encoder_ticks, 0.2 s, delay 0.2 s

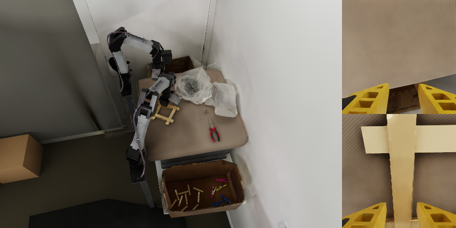R joints 56 136 114 -69 0 91, 256 67 24, -1 -1 -100, -58 -82 2, 31. L joints -6 85 56 -61 1 100, 238 288 71, -2 0 -100, -96 27 2, 32. Camera 107 -809 1262, 11 53 -84, 98 -21 0
2680,3600,3347,1261,2051,3082,31,1984,3021,2682,1350,2054,3190,32

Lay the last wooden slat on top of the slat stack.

2681,3555,3413,1193,2051,3082,32,1984,3021,2682,1350,2054,3190,32
